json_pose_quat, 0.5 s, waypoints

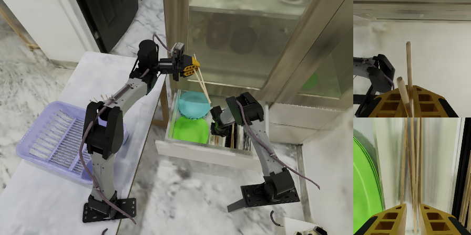R 403 -225 -295, 17 -5 -98, -29 -96 0, 13. L 430 -64 280, -9 -100 -1, 3 -1 100, 3. Camera -87 43 860, 47 -2 -88, -9 -100 -2
{"right": {"position": [0.403, -0.225, -0.295], "rotation": [0.013, 0.985, -0.144, 0.089], "gripper": 0.013}, "left": {"position": [0.430, -0.064, 0.280], "rotation": [0.703, 0.710, -0.024, -0.043], "gripper": 0.003}}

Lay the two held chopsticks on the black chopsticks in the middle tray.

{"right": {"position": [0.392, -0.215, -0.171], "rotation": [-0.174, 0.964, -0.150, 0.134], "gripper": 0.023}, "left": {"rotation": [0.703, 0.709, -0.025, -0.043], "gripper": 0.000}}
